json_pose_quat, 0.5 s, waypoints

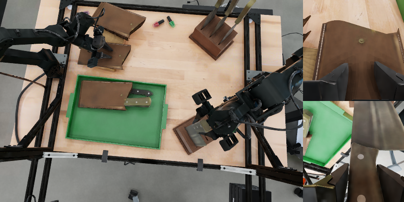R -230 -148 296, -27 44 -86, -83 -56 -2, 30. L 94 212 58, -3 -73 -68, -100 5 0, 28. Camera -298 0 967, 20 1 -98, 8 -100 1
{"right": {"position": [-0.230, -0.148, 0.296], "rotation": [0.134, -0.852, 0.451, 0.230], "gripper": 0.030}, "left": {"position": [0.094, 0.212, 0.058], "rotation": [0.288, 0.631, -0.665, 0.276], "gripper": 0.028}}

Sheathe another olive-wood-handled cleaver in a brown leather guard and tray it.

{"right": {"position": [-0.230, -0.147, 0.325], "rotation": [0.135, -0.845, 0.457, 0.241], "gripper": 0.000}, "left": {"rotation": [0.287, 0.631, -0.665, 0.276]}}
